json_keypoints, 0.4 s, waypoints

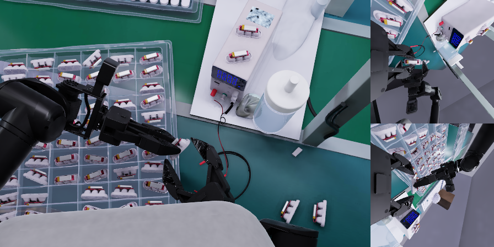R 340 19 111, 77 59 -25, 63 -64 44, 73. L 343 27 115, -14 -96 -23, -62 -10 78, 22. Camera 150 -26 891, 31 5 -95, 16 -99 0
{"right": {"points": [247.7, -52.1, 141.1, 310.4, 48.1, 90.3, 369.2, -11.0, 131.2]}, "left": {"points": [359.2, 142.8, 143.2, 329.6, 25.2, 131.5, 355.9, 29.4, 98.8]}}

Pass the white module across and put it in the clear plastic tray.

{"right": {"points": [247.5, -54.2, 142.7, 309.9, 46.3, 91.7, 369.4, -13.6, 133.1]}, "left": {"points": [358.1, 160.2, 151.3, 334.9, 44.7, 126.2, 347.8, 47.1, 111.0]}}
